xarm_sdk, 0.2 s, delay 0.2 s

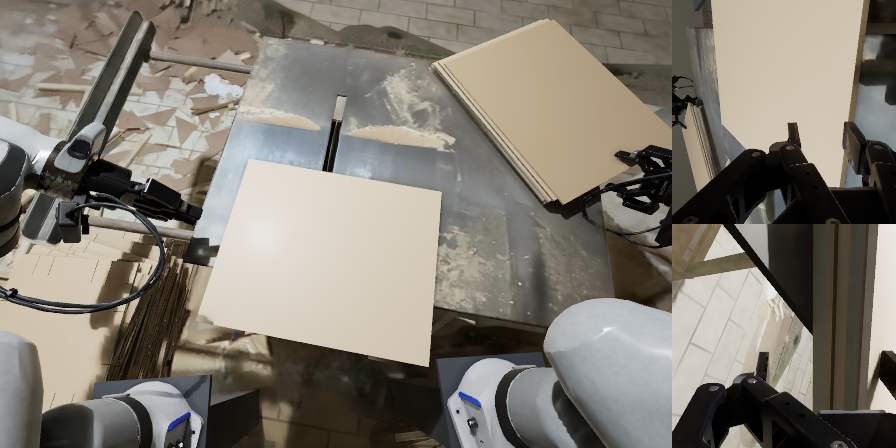R 448 -674 14, 72 44 -53, 50 19 84, 80. L 348 233 85, -20 -82 -54, 12 53 -84, 36. Camera 76 2 676, 38 -5 -92, -6 -100 3
right.set_servo_cartesian([448.1, -673.6, 13.8, 122.2, -4.8, 118.7])
right.set_gripper_position(777)
left.set_servo_cartesian([348.4, 232.7, 84.6, -122.7, -0.4, 166.7])
left.set_gripper_position(351)

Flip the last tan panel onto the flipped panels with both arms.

right.set_servo_cartesian([419.1, -690.2, 8.9, 122.9, -4.7, 118.5])
right.set_gripper_position(778)
left.set_servo_cartesian([348.6, 232.6, 84.7, -122.7, -0.4, 166.7])
left.set_gripper_position(355)
